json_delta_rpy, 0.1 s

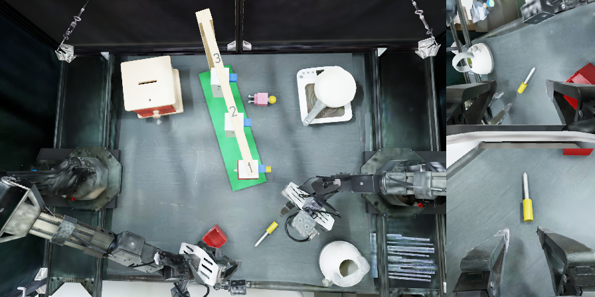R -114 -145 54, -54 46 -70, 68 74 -4, 35. L -204 23 126, -19 -68 -70, 17 68 -71, 65. Camera 3 2 851, 11 5 -99, 1 -100 -5

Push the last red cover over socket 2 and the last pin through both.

{"right": {"position": {"x": -0.1, "y": -0.4, "z": 0.0}, "grip": 0.53}, "left": {"position": {"x": 5.0, "y": 4.9, "z": 2.9}, "rotation": {"roll": -0.2, "pitch": 3.9, "yaw": 1.1}, "grip": 1.00}}
